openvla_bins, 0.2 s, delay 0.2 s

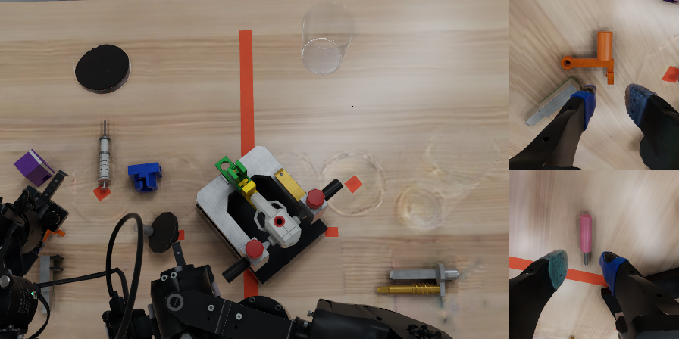R -70 188 746, -2 30 95, -29 -91 28, 28. L -279 82 780, -4 11 99, 55 -83 11, 24. Camera 816, 0 -30 -95

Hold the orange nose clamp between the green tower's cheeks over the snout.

128 128 128 128 128 128 77 128 129 130 128 128 128 63
